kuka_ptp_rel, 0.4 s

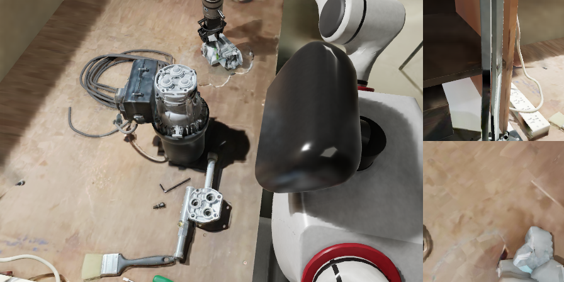R joints 20 52 -106 -80 -114 -85 234, 298 -566 84, 8 -33 -94, -74 -66 17, 31. L joints 23 -81 18 102 72 106 -141, 236 417 264, 75 -33 -57, -40 -92 0, 63. Camera 142 238 736, 10 -53 -84, -98 -19 0

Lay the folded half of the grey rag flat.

R: PTP_REL {A1 -5.74, A2 -1.92, A3 5.75, A4 -0.46, A5 5.76, A6 3.47, A7 -3.82}
R: GRIP(45.7)
